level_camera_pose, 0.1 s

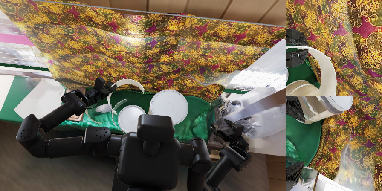R 517 1140 235, -21 59 78, 97 4 24, 95. L -181 1097 471, 48 61 63, 79 0 -61, 7. Camera 1500, 2 94 34, 100 -2 0
R629785309479559578597504524095 L455774368548561563579500439007

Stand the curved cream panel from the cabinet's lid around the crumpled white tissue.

L447781368545562564582500443000
